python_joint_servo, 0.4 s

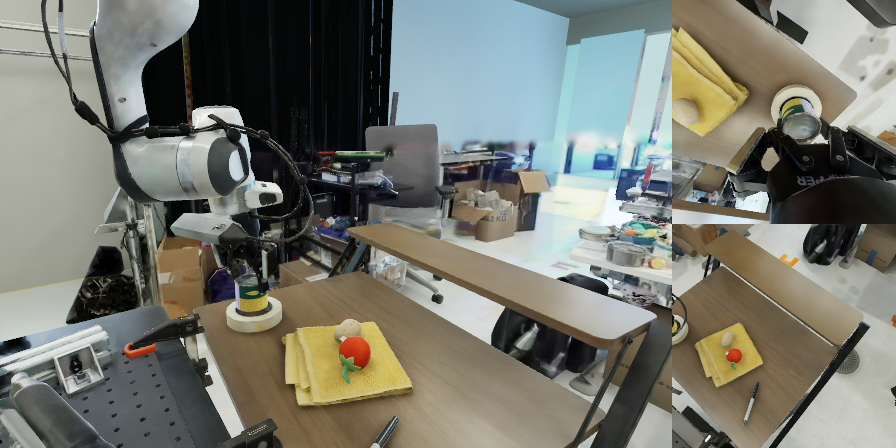R joints 19 35 7 -129 -28 173 23, 486 281 79, 15 9 -98, -49 87 1, 65. Camera 255 -410 391, 52 82 -25, 85 -53 0
arm.servo_j([0.326, 0.609, 0.121, -2.252, -0.488, 3.024, 0.393])
arm.gripper.move(0.065)

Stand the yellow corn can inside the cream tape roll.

arm.servo_j([0.332, 0.624, 0.118, -2.231, -0.489, 3.020, 0.397])
arm.gripper.move(0.025)
